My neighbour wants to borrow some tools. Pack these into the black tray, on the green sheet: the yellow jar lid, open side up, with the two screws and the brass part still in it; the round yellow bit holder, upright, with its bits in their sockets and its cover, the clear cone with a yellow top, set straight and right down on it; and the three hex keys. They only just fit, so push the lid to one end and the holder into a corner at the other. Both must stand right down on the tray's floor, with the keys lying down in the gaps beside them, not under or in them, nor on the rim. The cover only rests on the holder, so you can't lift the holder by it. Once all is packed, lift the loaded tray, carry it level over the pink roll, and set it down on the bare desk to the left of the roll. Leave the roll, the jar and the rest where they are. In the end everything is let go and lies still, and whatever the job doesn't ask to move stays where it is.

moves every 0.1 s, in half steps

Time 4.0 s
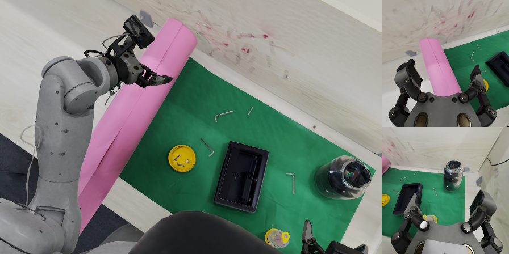C574 R582705252538530587592501460121e517680129 L479699354563558553564501423121e423695251

L505506487497504508493
L508510474493510514493
L517530452489518528477
L523552436487524537481e447486528
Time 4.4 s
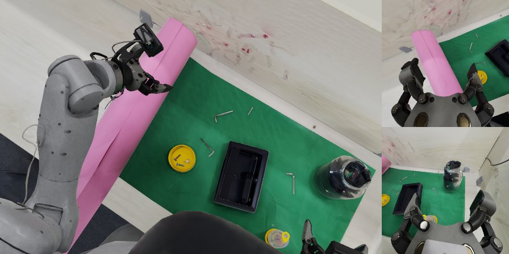C574 R582705252538530587592501460121e517680129 L481704347557570543557504418103e421694253

L529568422483530544466e439480535
L525584413480532552476
L530586410479532550465
L532582414480532547476e422430619
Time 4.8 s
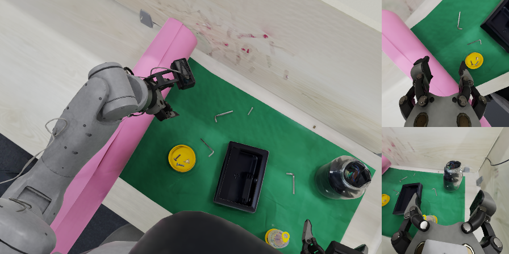C574 R582705252538530587592501460121e517680129 L487720329537590521536507407061e412688264

L520590417480534552466e442412643
L515592420483534552477
L514586431486530544473
L515580442487526537483e559460578
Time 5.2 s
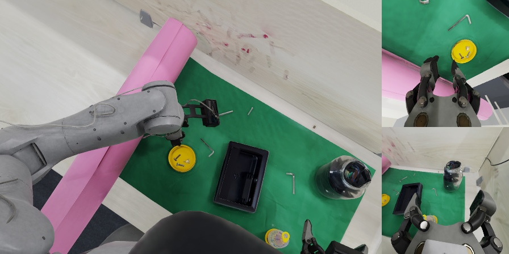C574 R582705252538530587592501460121e517680129 L491738313509600503514502401024e410675287

L509562467491516524487e546474551
L505544487497508512495
L502522495498502505500
L503508496
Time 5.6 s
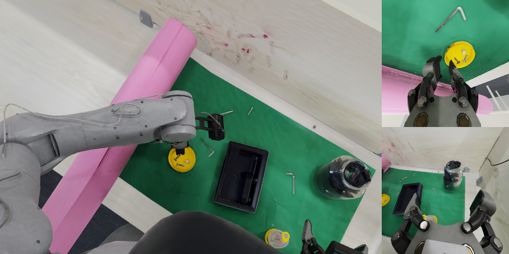C574 R582705252538530587592501460121e517680129 L492746310500600500509500400015e416673292

hold
hold
hold
L502508499
L502516499
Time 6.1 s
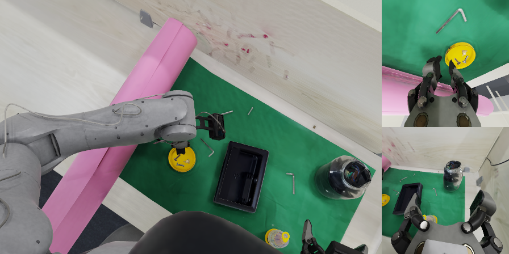C574 R582705252538530587592501460121e517680129 L492747310500600500508500400015e416673292

L500518500
L499516498e501478521
L499516498e501472526
L494514507
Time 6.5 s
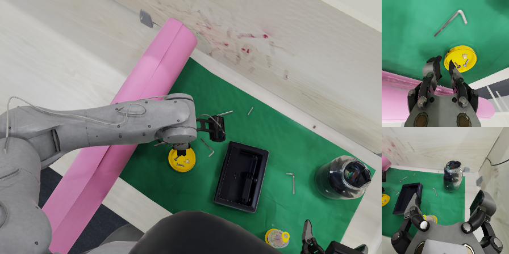C574 R582705252538530587592501460121e517680129 L493750309500600500508500400015e416671295

L497514504
L498508501
L500504500502502499485e502486513
L500502500503502501485e502486513
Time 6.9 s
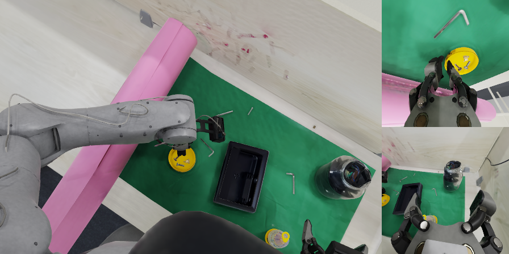C574 R582705252538530587592501460121e517680129 L493752310500600500508500400004e417670296

L496500502501500502495
hold
hold
hold
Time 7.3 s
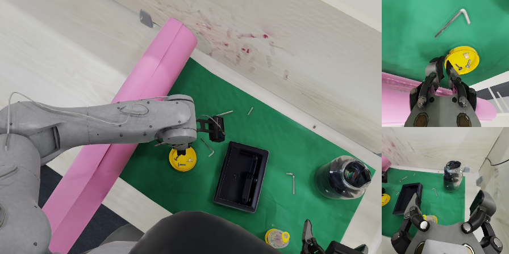C574 R582705252538530587592501460121e517680129 L492752310500600500508500400002e417669297

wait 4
L507482497500502500499
L514466493
L550452479501510497499
L577450466501518497499e557484526
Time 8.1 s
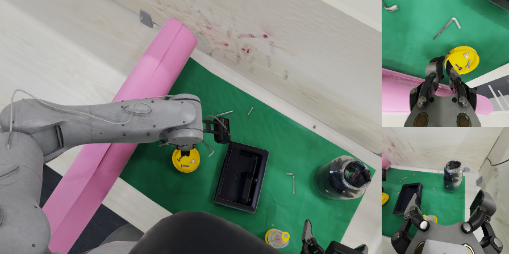C574 R582705252538530587592501460121e517680129 L498745307499600500504500400002e421668298

L600456450500524496499e579484527
L603462451501526497499
L607472447500524496499
L609476446500524496499
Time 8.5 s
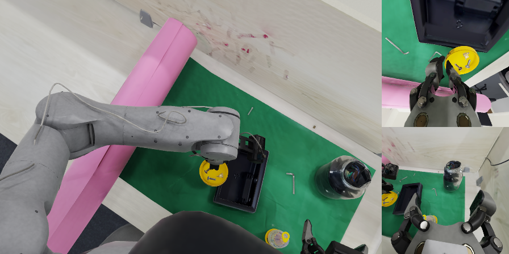C574 R582705252538530587592501460121e517680129 L519738296502600500487500401002e438667300

L600488450501524497499e599480499
L595496453501522497499e596472496
L562512473502516499499
L536522483500508500499
